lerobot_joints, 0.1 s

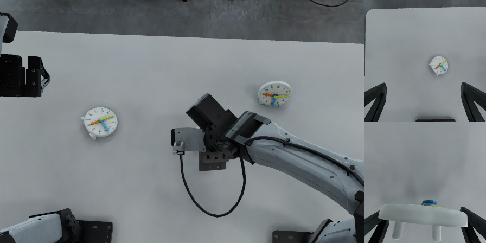R joints 50 97 63 -36 0 -48, 240 -20 76, 22 25 -94, 96 10 25, 92. L joints 13 78 99 -84 5 12, 278 346 321, 46 1 -89, -1 -100 -1, 98. Camera 20 22 798, 36 2 -93, 5 -100 0
{"right_j1.pos": 49.8, "right_j2.pos": 97.1, "right_j3.pos": 62.7, "right_j4.pos": -36.3, "right_j5.pos": 0.5, "right_j6.pos": -48.0, "right_grip.pos": 94, "left_j1.pos": 12.6, "left_j2.pos": 78.0, "left_j3.pos": 99.3, "left_j4.pos": -84.2, "left_j5.pos": 5.3, "left_j6.pos": 11.8, "left_grip.pos": 100}

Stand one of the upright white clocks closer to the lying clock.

{"right_j1.pos": 47.5, "right_j2.pos": 95.3, "right_j3.pos": 56.7, "right_j4.pos": -23.7, "right_j5.pos": -6.7, "right_j6.pos": -44.1, "right_grip.pos": 52, "left_j1.pos": 12.6, "left_j2.pos": 78.0, "left_j3.pos": 99.3, "left_j4.pos": -84.2, "left_j5.pos": 5.3, "left_j6.pos": 11.8, "left_grip.pos": 100}
